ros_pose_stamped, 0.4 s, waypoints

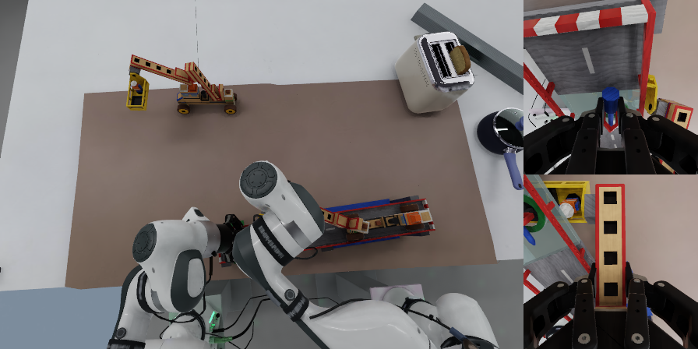R 390 62 193, -7 -22 -97, 95 -31 1, 32. L 308 184 168, -2 -51 -86, 100 -3 -1, 17. Camera 324 140 934, 23 -2 -97, -5 -100 1
right_pose: {position: {x: 0.3902, y: 0.0615, z: 0.1934}, orientation: {x: 0.805, y: 0.582, z: -0.094, w: 0.072}}
right_gripper: {position: 0.0320}
left_pose: {position: {x: 0.3083, y: 0.1840, z: 0.1677}, orientation: {x: 0.692, y: 0.672, z: -0.190, w: 0.181}}
left_gripper: {position: 0.0171}

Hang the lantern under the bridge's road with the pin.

right_pose: {position: {x: 0.3901, y: 0.0615, z: 0.1934}, orientation: {x: 0.805, y: 0.582, z: -0.093, w: 0.072}}
right_gripper: {position: 0.0000}
left_pose: {position: {x: 0.3103, y: 0.1744, z: 0.1628}, orientation: {x: 0.712, y: 0.651, z: -0.195, w: 0.176}}
left_gripper: {position: 0.0005}
